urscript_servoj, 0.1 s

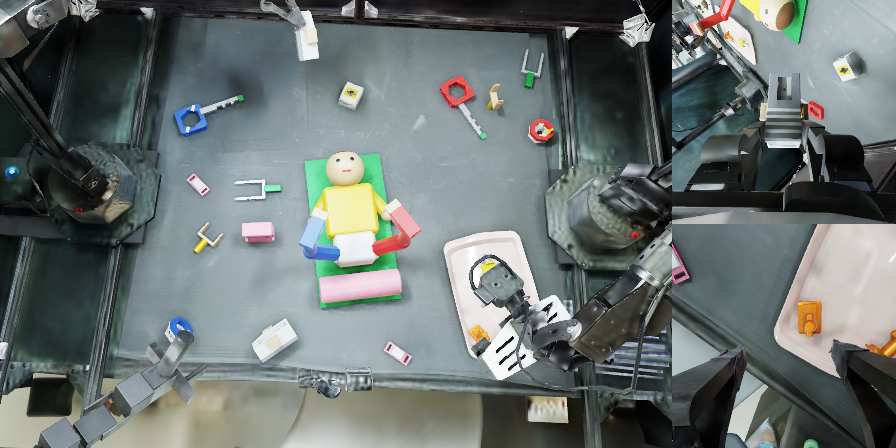R joints 52 -2 31 -16 58 115, -237 -232 94, 9 23 -97, 61 -78 -13, 56. L joints 59 9 10 -62 73 45, 254 106 216, -35 -79 -51, 66 18 -73, 31. Camera -292 25 909, 28 0 -96, 5 -100 1
servoj([0.9140, -0.0389, 0.5427, -0.2878, 1.0039, 2.0055]) # right
rq_move(51) # right
servoj([1.0382, 0.1538, 0.1724, -1.0893, 1.2823, 0.7882]) # left
rq_move(142) # left

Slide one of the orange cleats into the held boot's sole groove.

servoj([0.9388, 0.0174, 0.5229, -0.2898, 1.0522, 2.0352]) # right
rq_move(48) # right
servoj([1.0384, 0.1339, 0.1689, -1.1019, 1.2951, 0.7927]) # left
rq_move(255) # left
